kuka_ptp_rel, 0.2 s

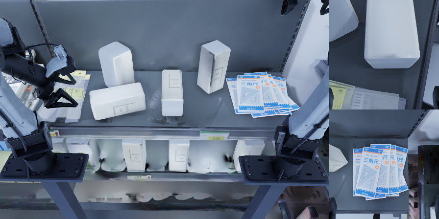R joints -12 78 98 -83 -6 -12, 282 -355 318, 48 1 -88, 2 -100 0, 98. L joints 24 74 40 -57 43 98, 207 277 98, 24 -63 -74, -95 -30 -6, 98. Camera -353 -9 581, 71 1 -70, 2 -100 0

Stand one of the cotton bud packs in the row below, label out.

L: PTP_REL {A1 0.05, A2 0.07, A3 0.01, A4 0.03, A5 0.09, A6 0.06}
